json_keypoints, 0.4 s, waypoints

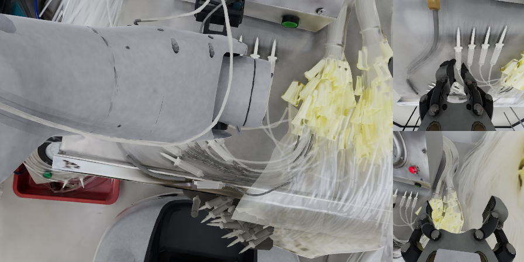R 457 -240 144, 79 12 -60, 17 -98 2, 121. L 402 52 27, 21 0 -98, 1 -100 0, 10. Camera 284 69 763, 3 1 -100, 15 -99 0
{"right": {"points": [361.5, -255.3, 216.0, 444.6, -171.1, 142.8, 468.7, -309.6, 146.1]}, "left": {"points": [376.9, 51.3, 144.5, 402.6, 36.6, 27.2, 402.2, 67.1, 27.3]}}

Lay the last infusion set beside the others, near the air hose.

{"left": {"points": [380.1, 52.0, 132.4, 405.6, 40.6, 15.1, 405.2, 64.5, 15.1]}}
